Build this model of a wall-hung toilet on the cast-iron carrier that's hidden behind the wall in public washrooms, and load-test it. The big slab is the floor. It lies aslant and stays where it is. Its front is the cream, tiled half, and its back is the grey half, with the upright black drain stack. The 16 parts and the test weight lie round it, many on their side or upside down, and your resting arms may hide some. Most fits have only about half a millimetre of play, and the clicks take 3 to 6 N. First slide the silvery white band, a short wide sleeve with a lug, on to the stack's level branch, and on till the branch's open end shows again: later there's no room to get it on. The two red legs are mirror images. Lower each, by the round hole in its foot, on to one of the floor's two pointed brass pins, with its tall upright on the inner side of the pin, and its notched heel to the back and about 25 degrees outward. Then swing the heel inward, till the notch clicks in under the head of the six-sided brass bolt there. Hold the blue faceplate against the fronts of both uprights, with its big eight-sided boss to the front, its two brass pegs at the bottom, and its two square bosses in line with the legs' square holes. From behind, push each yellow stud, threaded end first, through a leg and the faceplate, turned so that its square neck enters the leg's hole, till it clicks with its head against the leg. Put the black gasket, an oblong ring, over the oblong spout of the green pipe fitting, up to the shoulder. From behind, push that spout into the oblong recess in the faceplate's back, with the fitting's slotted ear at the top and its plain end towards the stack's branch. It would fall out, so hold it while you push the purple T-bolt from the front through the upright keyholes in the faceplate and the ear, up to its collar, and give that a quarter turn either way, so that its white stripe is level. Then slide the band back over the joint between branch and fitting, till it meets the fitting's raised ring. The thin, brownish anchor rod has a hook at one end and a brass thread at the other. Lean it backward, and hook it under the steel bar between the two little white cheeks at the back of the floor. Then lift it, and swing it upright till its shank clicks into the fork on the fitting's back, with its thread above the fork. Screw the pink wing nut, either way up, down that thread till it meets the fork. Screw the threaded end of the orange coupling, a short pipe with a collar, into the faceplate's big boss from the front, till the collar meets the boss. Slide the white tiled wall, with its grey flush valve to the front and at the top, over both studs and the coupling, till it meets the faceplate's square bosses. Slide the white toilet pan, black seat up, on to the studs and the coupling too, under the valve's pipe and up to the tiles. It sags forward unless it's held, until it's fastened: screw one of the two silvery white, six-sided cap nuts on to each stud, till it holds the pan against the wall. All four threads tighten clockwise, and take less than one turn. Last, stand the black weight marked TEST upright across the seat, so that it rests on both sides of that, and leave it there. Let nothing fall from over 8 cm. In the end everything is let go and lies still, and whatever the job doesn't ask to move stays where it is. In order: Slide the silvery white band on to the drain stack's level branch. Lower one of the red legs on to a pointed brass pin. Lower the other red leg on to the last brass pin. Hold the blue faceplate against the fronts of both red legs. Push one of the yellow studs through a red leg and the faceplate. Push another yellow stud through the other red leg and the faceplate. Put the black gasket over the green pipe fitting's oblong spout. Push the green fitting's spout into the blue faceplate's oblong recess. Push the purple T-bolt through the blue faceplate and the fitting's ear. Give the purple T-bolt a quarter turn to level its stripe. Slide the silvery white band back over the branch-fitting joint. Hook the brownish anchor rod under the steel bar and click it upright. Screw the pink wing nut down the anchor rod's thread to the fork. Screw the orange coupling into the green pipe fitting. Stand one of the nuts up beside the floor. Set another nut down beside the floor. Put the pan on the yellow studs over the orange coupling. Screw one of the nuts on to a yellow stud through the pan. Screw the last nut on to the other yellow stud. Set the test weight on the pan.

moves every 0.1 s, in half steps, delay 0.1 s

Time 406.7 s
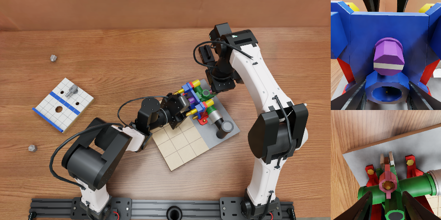C569 R540689340492600498524500403038 L518699331584529545547500412044

R499502498503456501500
R499502498505412502500
R499500498508376503500
R499502498508358503500
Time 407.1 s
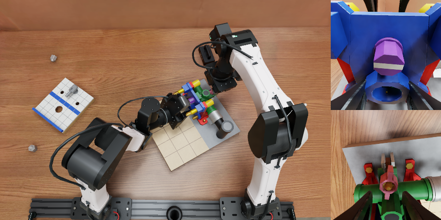C569 R540689341492600498545502411038 L518699331584529545547500412044

R499500498511350504500
R500500500511346504500
R500500500511346504500
R499500498511344504500
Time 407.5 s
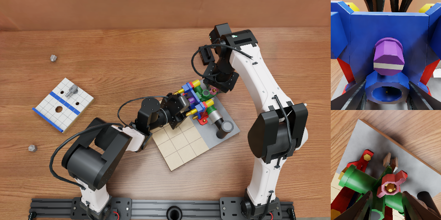C569 R540689342492600496592506462038 L518699331584529545547500412044

R497500499511344504500
R496502495509342505500
R493502490506342504500
R494504492505342506500
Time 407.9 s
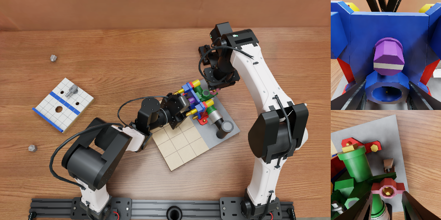C569 R540689343494600497593507536038 L518699331584529545547500412044

R492504493507342506500
R491504495508342507500
R491502495508342507500
R492502493507342506500
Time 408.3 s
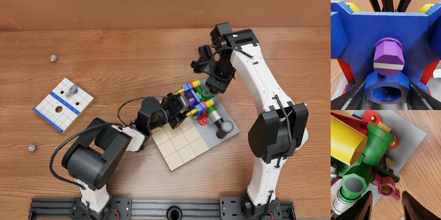C569 R540689343496600496542505590038 L518699331584529545547500412044

R491502495505386506500
R491502495502430505500
R491502495500464504500
R491502495500482504500
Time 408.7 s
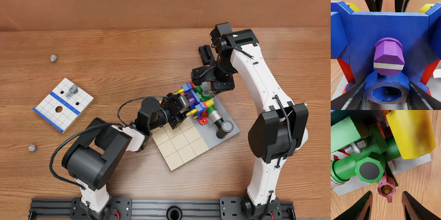C569 R539689342497600496490503599038 L518699331584529545547500412044

R491502495498492505500
R491502495497496503500
R491502495
R492502497
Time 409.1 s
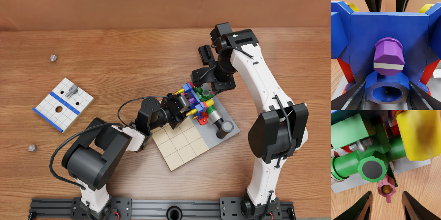C569 R539689342497600496484503599038 L518699331584529545547500412044

R492502497
R494502496
R495500498
hold
